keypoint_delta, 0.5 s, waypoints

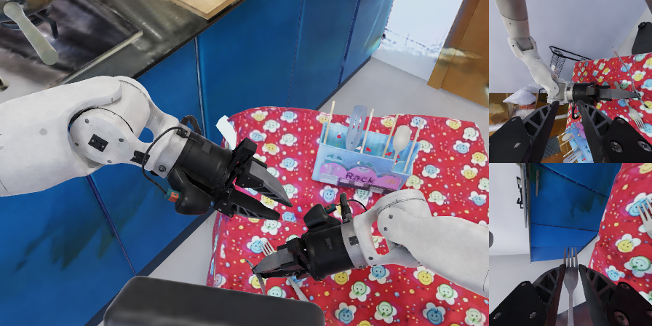R 29 724 317, -89 46 -7, 44 89 14, 23. L 46 549 344, 84 49 -24, -52 85 -7, 31. Camera 849, 0 79 61, 100 0 0

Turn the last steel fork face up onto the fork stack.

R508475516497367537452368520 L500500500498504500502496500
